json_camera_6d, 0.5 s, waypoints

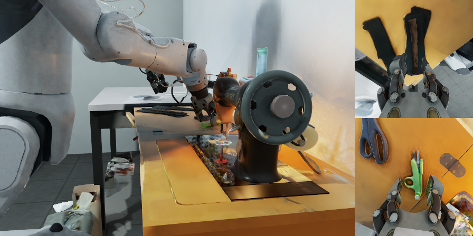R 116 12 1005, 33 80 51, 73 13 -67, 66. L -80 -124 1272, 32 95 -4, -56 16 -81, 36. Camera 222, 0 -98 -19
{"right": {"position": [0.116, 0.012, 1.005], "rotation": [0.603, -0.589, 0.538, 0.728, 0.131, -0.673], "gripper": 0.066}, "left": {"position": [-0.080, -0.124, 1.272], "rotation": [0.764, -0.283, -0.580, -0.560, 0.156, -0.813], "gripper": 0.036}}

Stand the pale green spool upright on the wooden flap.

{"right": {"position": [0.106, -0.059, 0.975], "rotation": [0.590, -0.627, 0.508, 0.724, 0.132, -0.677], "gripper": 0.066}, "left": {"position": [-0.080, -0.124, 1.272], "rotation": [0.763, -0.284, -0.581, -0.560, 0.157, -0.813], "gripper": 0.036}}
